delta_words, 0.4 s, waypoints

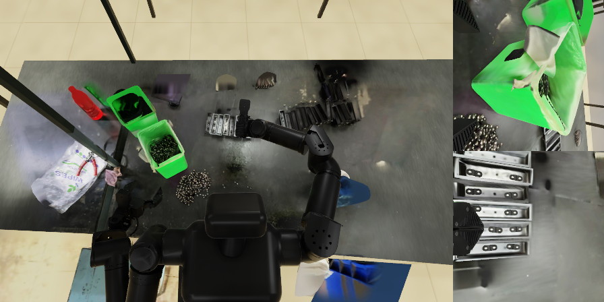R 108 1153 575, 4 93 38, 99 0 -11, 0. L -321 1064 262, 21 58 79, 96 1 -26, 108. Camera 1201, 2 93 37, 100 -2 0

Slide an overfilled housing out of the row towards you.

R right 2 down 4 near 1 tipaway 0
